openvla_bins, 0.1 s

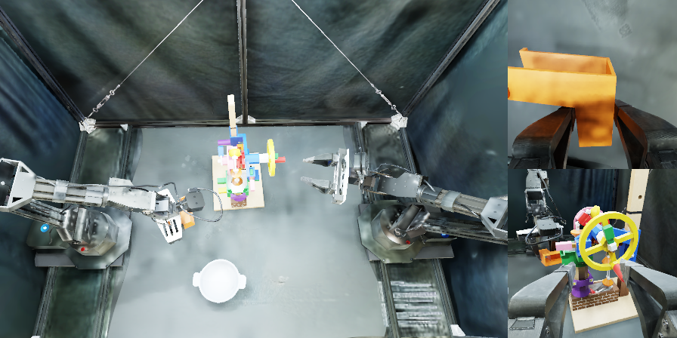R 143 3 872, -98 -19 0, 18 -90 39, 44. L -234 171 982, 13 39 91, 37 83 -41, 32. Camera 1043, 2 -43 -90

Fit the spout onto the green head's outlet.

129 129 131 128 130 128 188 131 129 126 127 133 129 84
